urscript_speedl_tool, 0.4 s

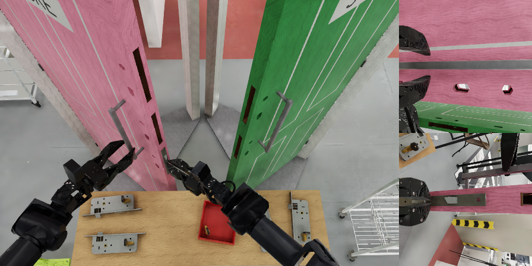R -112 1084 411, -73 35 58, 62 0 78, 6. L -235 949 420, 61 18 77, 78 0 -62, 42. Camera 1148, 0 90 44, 100 0 0

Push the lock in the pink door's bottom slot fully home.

speedl(in_tool([0.004, -0.007, -0.063, 0.00, 0.00, -0.01]), a=5) # right
rq_move(197) # right
speedl(in_tool([-0.004, -0.001, -0.067, 0.00, -0.01, 0.01]), a=5) # left
rq_move(140) # left
